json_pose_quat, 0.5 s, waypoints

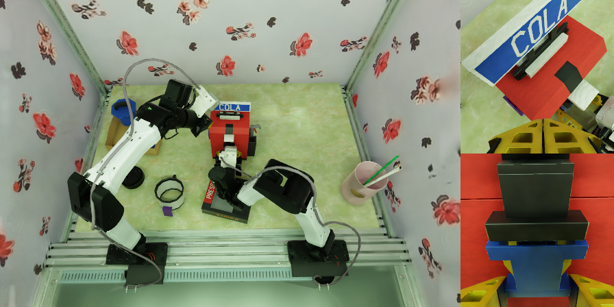R 356 -10 81, 98 -6 -20, -6 -100 1, 42. L 370 56 263, 44 -52 -73, -77 -64 -1, 0. Camera -158 -15 985, 49 0 -87, -1 -100 -1
{"right": {"position": [0.356, -0.010, 0.081], "rotation": [0.022, 0.774, -0.020, 0.633], "gripper": 0.042}, "left": {"position": [0.370, 0.056, 0.263], "rotation": [0.152, 0.841, -0.396, 0.335], "gripper": 0.000}}

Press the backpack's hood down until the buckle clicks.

{"right": {"position": [0.370, -0.020, 0.081], "rotation": [0.082, 0.770, -0.087, 0.627], "gripper": 0.037}, "left": {"rotation": [0.152, 0.842, -0.396, 0.334]}}
